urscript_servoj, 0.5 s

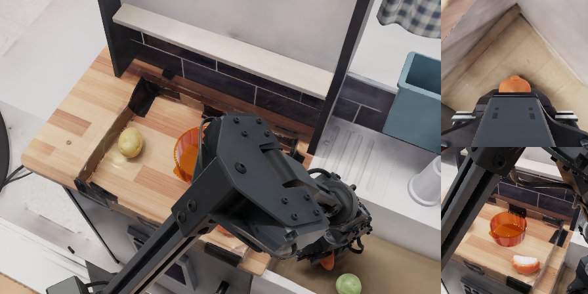R joints -36 36 22 1 29 -83, 261 -188 63, 0 -1 -100, 73 -68 1, 29. Camera 2 -149 751, 44 23 -87, 46 -89 0
servoj([-0.6332, 0.6361, 0.3892, 0.0163, 0.5067, -1.4473])
rq_move(123)

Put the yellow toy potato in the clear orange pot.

servoj([-0.6380, 0.6527, 0.3731, 0.0233, 0.5145, -1.4494])
rq_move(78)
